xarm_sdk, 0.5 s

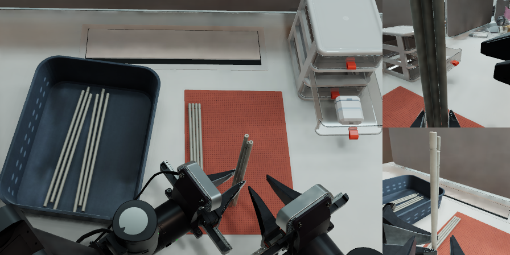R 281 -142 183, 84 54 -4, 54 -84 7, 28. L 316 -106 131, 56 -83 0, -83 -56 1, 18. Camera 4 0 861, 49 -5 -87, -2 -100 5
right.set_servo_cartesian([281.3, -141.6, 182.8, 122.9, -85.4, 89.9])
right.set_gripper_position(267)
left.set_servo_cartesian([316.2, -105.6, 130.7, 62.0, -89.5, 61.9])
left.set_gripper_position(177)

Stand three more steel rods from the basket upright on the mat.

right.set_servo_cartesian([282.2, -142.2, 184.8, 117.4, -85.6, 94.9])
right.set_gripper_position(274)
left.set_servo_cartesian([315.3, -106.5, 139.7, 10.6, -87.9, 112.8])
left.set_gripper_position(0)
